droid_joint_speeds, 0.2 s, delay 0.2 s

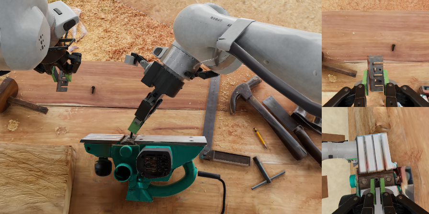R joints -19 58 48 -92 14 103 -44, 456 58 106, -69 55 -46, 47 -14 -87, 10. L joints -23 18 18 -119 -9 135 0, 585 254 123, 1 -1 -100, 4 -100 1, 29. Camera 174 -15 865, 41 1 -91, 4 -100 0

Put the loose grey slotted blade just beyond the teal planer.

[-0.02, -0.02, 0.00, -0.03, -0.01, 0.02, -0.03, 1.00, 0.00, 0.00, 0.00, 0.00, 0.00, 0.00, 0.00, 0.90]
